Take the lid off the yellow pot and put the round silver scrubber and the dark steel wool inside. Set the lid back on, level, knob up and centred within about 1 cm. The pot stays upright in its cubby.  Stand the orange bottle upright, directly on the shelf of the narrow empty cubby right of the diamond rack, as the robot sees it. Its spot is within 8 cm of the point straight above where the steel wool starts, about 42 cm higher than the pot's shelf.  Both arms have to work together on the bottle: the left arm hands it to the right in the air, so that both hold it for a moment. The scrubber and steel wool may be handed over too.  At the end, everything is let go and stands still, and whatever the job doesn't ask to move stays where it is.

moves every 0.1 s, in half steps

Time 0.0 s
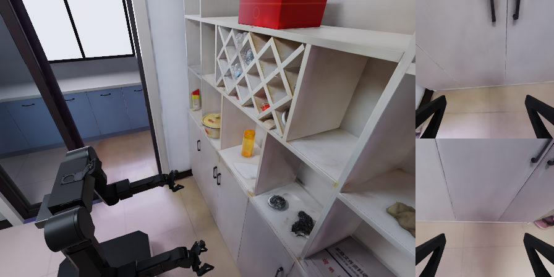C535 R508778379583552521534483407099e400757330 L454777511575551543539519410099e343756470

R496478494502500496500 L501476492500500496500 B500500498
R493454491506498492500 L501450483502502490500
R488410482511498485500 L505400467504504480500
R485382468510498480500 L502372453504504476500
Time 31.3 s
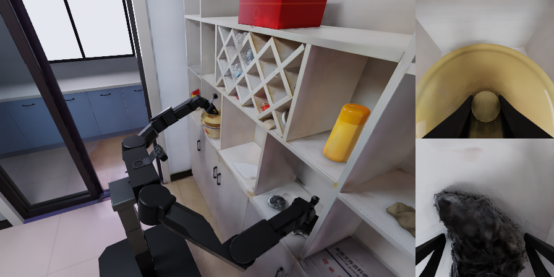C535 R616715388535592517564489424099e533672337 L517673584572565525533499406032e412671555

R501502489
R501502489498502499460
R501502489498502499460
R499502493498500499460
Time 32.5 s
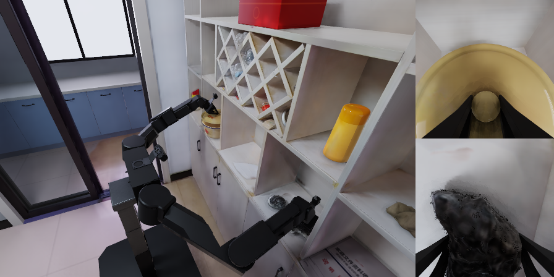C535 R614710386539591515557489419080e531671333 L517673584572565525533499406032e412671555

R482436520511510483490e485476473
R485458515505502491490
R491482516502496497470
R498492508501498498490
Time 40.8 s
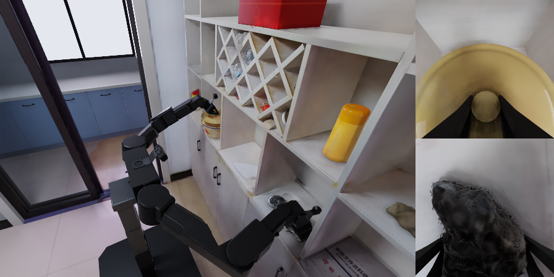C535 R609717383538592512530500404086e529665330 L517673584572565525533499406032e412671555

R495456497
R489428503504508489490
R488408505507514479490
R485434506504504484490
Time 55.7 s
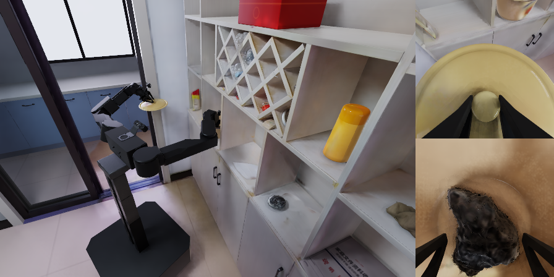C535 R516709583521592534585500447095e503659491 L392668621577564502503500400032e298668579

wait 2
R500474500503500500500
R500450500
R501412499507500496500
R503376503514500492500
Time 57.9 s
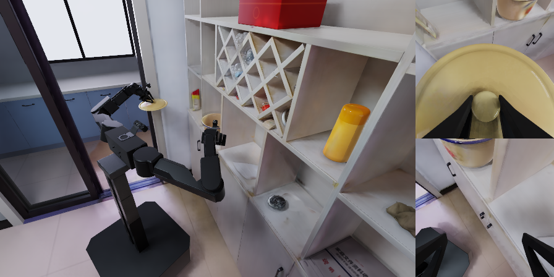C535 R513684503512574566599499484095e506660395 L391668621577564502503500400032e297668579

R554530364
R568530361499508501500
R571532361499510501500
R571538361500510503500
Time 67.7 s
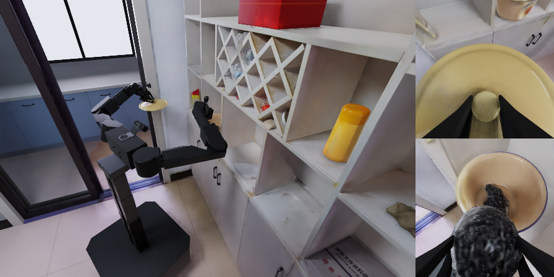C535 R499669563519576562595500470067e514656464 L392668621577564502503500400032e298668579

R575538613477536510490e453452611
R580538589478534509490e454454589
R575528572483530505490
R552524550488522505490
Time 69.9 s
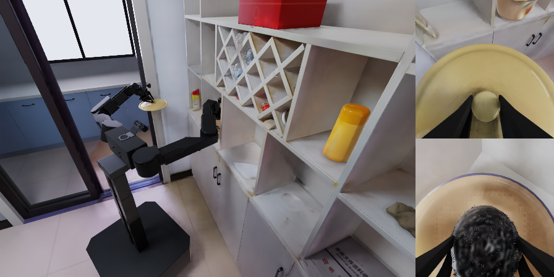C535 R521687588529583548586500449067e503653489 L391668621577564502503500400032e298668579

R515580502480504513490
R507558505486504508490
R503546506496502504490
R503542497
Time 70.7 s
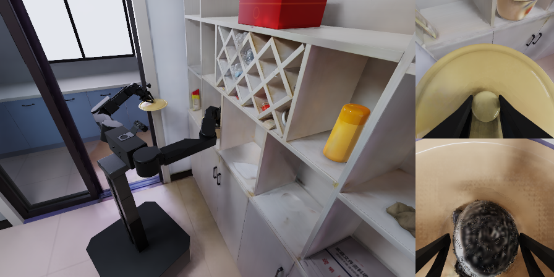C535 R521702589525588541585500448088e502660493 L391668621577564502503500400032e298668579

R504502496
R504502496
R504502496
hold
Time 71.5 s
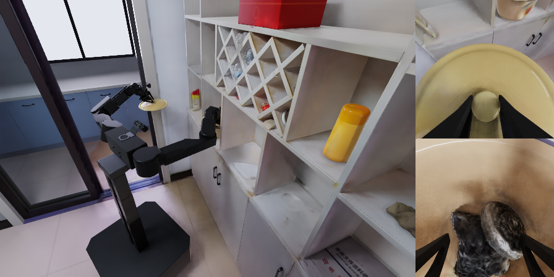C535 R521702589524588541585500448089e502660493 L391668621577564502503500400032e298668579

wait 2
R500476500501500499500 L519500485500498500490
R500452500504500496500 L539500472501496501490
R497410497510498493500 L572504439503498503490
R495370494516496491500 L602504416501500501490
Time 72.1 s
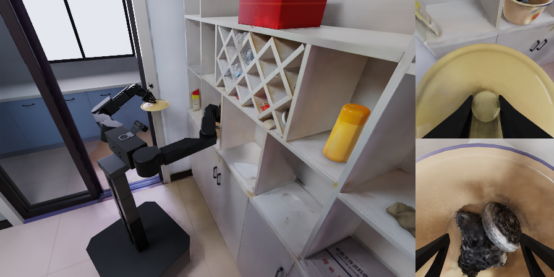C535 R521697589525587542586500448089e502657492 L396669619576565507512497401032e298668580

R470364473520488490500 L622500396506504500490
R444380451520480490500 L626494392507504499490
R414420427516472491500 L622492391507502499490
R395444418513470493500 L622494391507502499490
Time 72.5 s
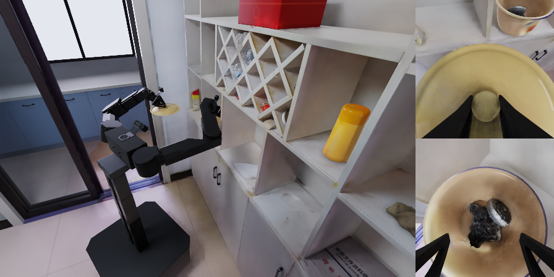C535 R512675578525580555590501457089e509650476 L421670602574566514521497402032e315672590

R388460407513464493500 L621494389507502499490
R397462399516462494500 L619492390504502499490
R439478380517484492500 L618492392504502499490
R472494369519506491500 L618492397507500499490
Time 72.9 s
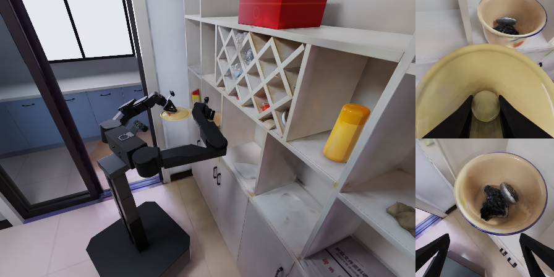C535 R499670556521572566595501468089e515652457 L444671586573566519528498404032e343671598

R496514368515514489500 L618494400506500500490e658442510
R510520372515516489500 L622494405504498499490e657432494
R525522377516520491500 L625492432506496500490
R529528378513518493500 L634494456504496502490
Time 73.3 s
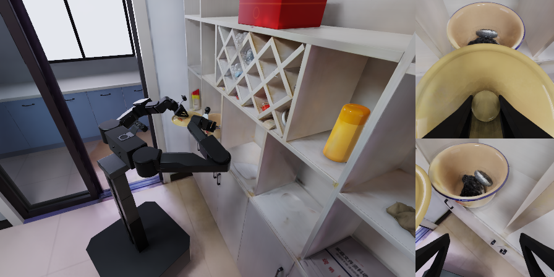C535 R504674531536563569589500454089e518657434 L468672569572566522529499404032e372662597

R523522398510514493500 L634498504501494501490
R519514414510514493500 L630494532
R509506445507508496500 L605496552500492500490
R504506461504506499500 L587498550499492501490
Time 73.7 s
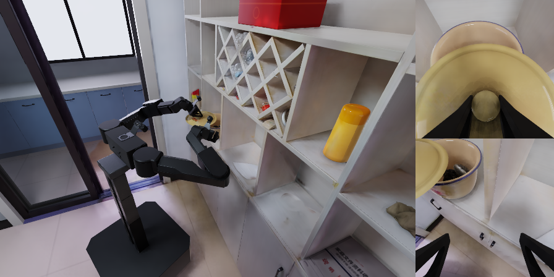C535 R509677515545558568584500445089e516661418 L491672572572565523530501405032e390661591

R501498483 L561498536
R497498494 L544496524
R497494500 L524492508
R500494500 L513492502
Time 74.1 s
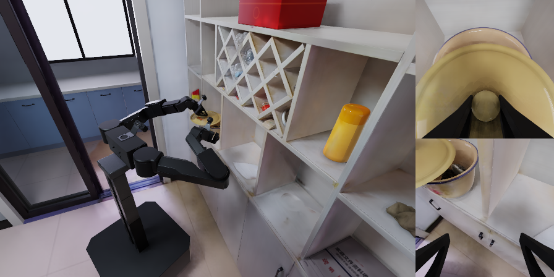C535 R509678514545558568583500444089e515661416 L498673577571566524532500405032e395661589

R499494501 L507488496
R500494500 L506488495
L506490495
L506490492
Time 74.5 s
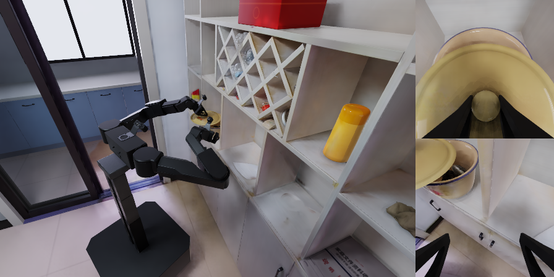C535 R509677514545558568583500444089e515661416 L498673577571566524532500405032e395661589

L505490493
L503492497
hold
hold
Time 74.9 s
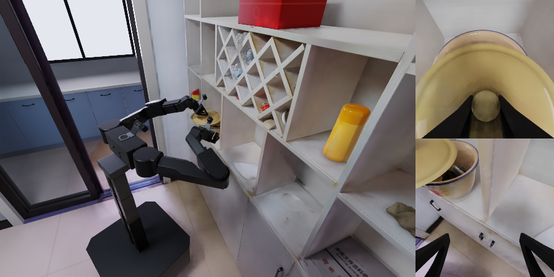C535 R509677514545557568583500444089e515661416 L499672577572566524532500405032e395660589

hold
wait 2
L518500508
L536502516
L560506526
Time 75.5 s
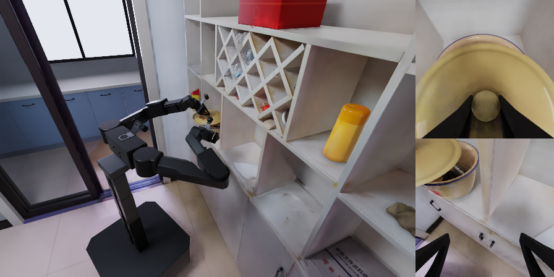C535 R509677514545557568583500444089e515661416 L504672578572565524531501405032e398660587

L572510534
L568512538
L558514539
L538518533
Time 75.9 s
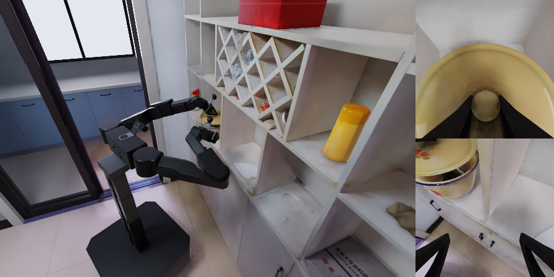C535 R509677514545557568583500444089e515661416 L516674583572565524531501405032e407659582

L523524525
L509530513
L503538506
L500546500e501538504
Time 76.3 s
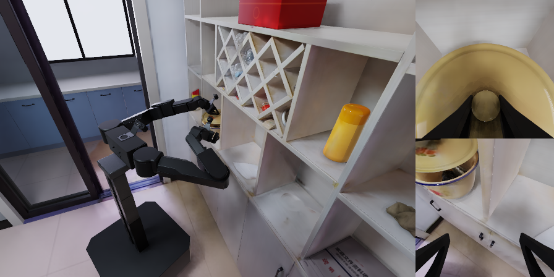C535 R509677514545557568583500444089e515661416 L519675586572564525532501405032e409660581

L499552499e501542504
L500544494
L500524492
L500512494
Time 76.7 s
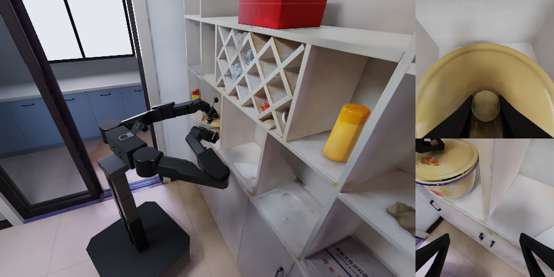C535 R509677514545557568583500444089e515661416 L518681586571566525533500405032e409664581

L500510494
L500510494499502499521
L500508494499502499521
L499508496500502500518
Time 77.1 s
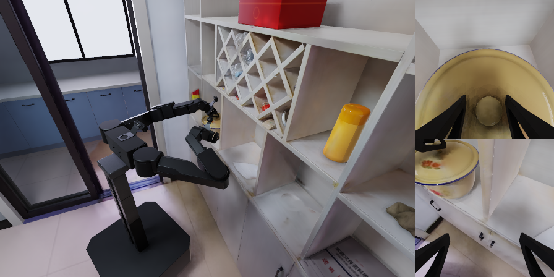C535 R509677514545557568583500444089e515661416 L519679586572564525532500405050e409664581

L497512494
L497512497
L497514500
L497512503
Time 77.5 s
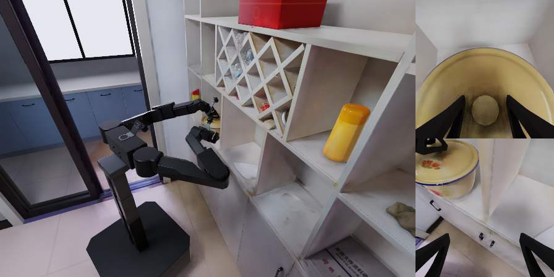C535 R509677514545557568583500444089e515661416 L519681585572565524531500405051e409664581

L494482503499500501510
L490454501500500500510
L462426491501498499506
L434400479
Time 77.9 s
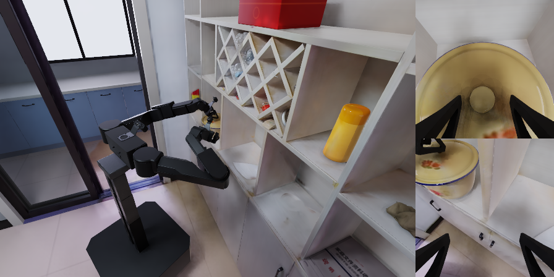C535 R509677514545557568583500444089e515661416 L515677582570568523532500405060e407663582

L422404480506502492500
L421426486505502493500
L441456486
L459460489
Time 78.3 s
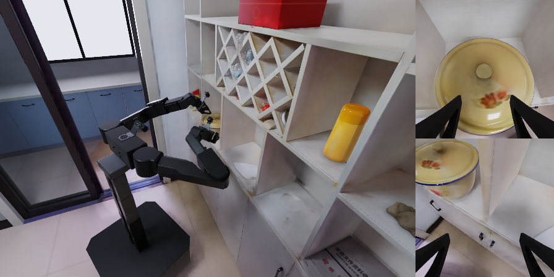C535 R509677514545557568583500444089e515661416 L502668579571566524531500405061e398660587

L477466496
L487472504
L493476510
L493478510
L494478511
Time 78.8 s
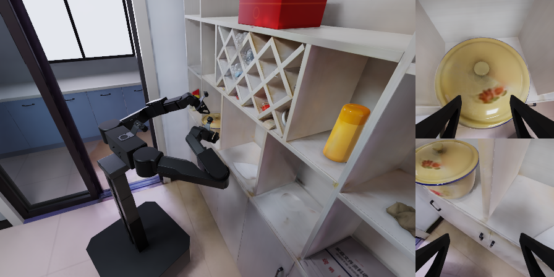C535 R509677514545557568583500444089e515661416 L501666578572566523530501405061e397659588

L494478511
L493482510
L495492507
hold
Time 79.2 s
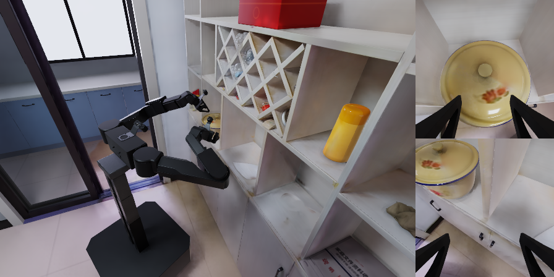C535 R509677514545557568583500444089e515661416 L500664579572565524531501405061e396658588

hold
hold
hold
hold
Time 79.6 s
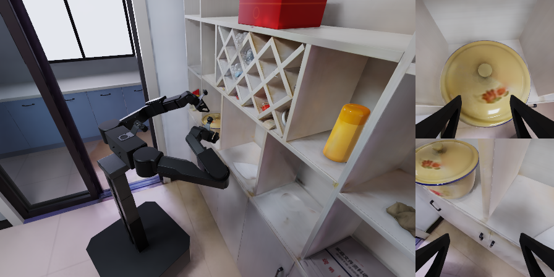C535 R509677514545557568583500444089e515661416 L500664579572565524531501405061e396658588

hold
hold
hold
hold
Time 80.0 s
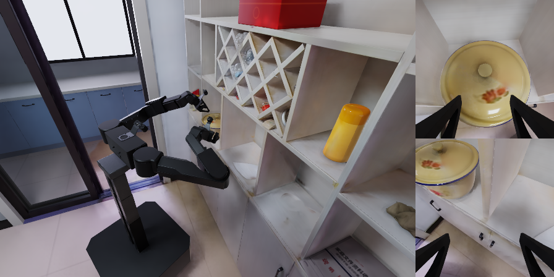C535 R509677514545557568583500444089e515661416 L500664579572565524531501405061e396658588

hold
hold
hold
hold
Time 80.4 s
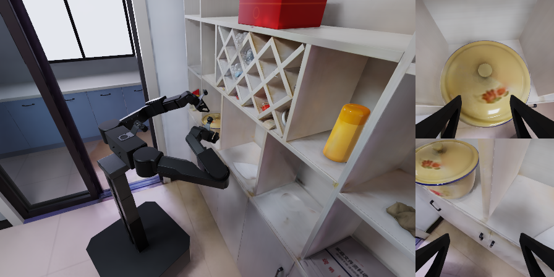C535 R509677514545557568583500444089e515661416 L500664579572565524531501405061e396658588

done
